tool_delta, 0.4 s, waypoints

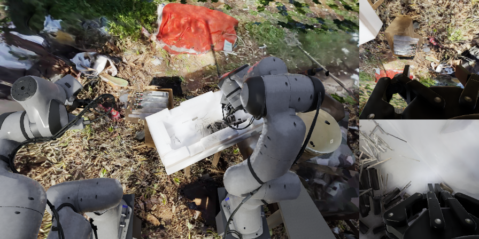R 249 1067 732, -28 93 24, 33 -14 93, 10. L -416 734 521, -1 89 45, -100 0 -3, 89. Camera 1084, -2 85 53, 100 2 0

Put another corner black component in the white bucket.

R505501355500500500491
